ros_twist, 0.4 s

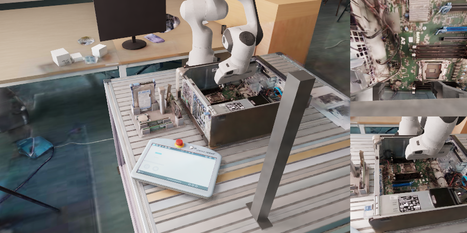R 266 239 110, -29 -16 -94, 63 -77 -7, 78. Camera 1487 402 812, -74 -28 -60, -36 93 0

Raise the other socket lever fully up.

twist: {linear: {x: -0.009, y: -0.134, z: -0.044}, angular: {x: -0.27, y: -0.24, z: 0.00}}
gripper: {position: 0.043}
